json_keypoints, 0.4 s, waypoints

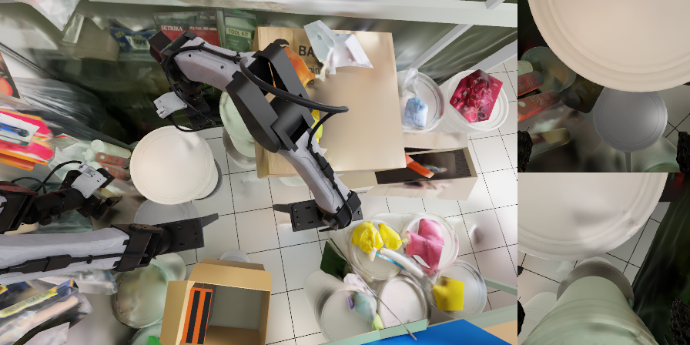R 365 128 -32, -7 25 -97, 91 41 4, 94. L 166 415 -63, 28 -21 -94, -75 -66 -8, 94. Camera 57 1 564, 15 -10 -98, -15 -99 7
{"right": {"points": [373.3, 98.8, 84.4, 313.3, 105.1, -33.9, 417.4, 151.4, -29.3]}, "left": {"points": [132.2, 439.9, 49.1, 123.3, 377.7, -67.9, 208.7, 452.7, -58.7]}}

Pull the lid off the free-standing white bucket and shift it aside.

{"right": {"points": [385.9, 112.1, -16.9, 320.3, 100.3, -131.8, 409.2, 171.7, -133.3]}, "left": {"points": [126.0, 430.6, -20.0, 109.6, 359.2, -130.8, 198.1, 431.0, -131.6]}}
